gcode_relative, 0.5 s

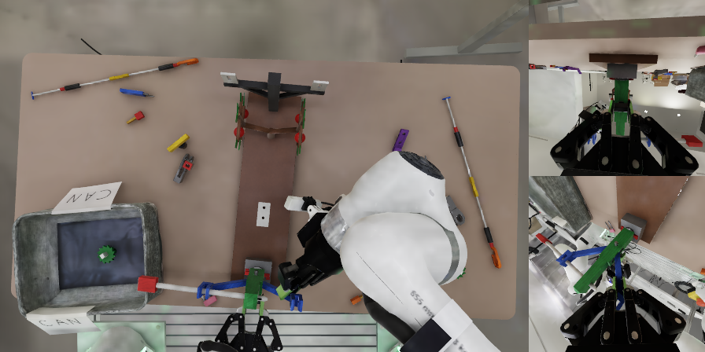R 255 -34 180, -66 52 -55, -7 -77 -64, 14. L 213 33 104, 96 -11 -25, 11 99 -1, 30. Camera 455 -8 852, 2 2 -100, -1 -100 -2

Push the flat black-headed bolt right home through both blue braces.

T1 G91 G1 X-0.2 Y0.4 Z0.0 A0.0 B0.0 C0.0 S0.3
T2 G91 G1 X-0.5 Y0.0 Z0.1 A0.0 B0.0 C0.0 S0.1
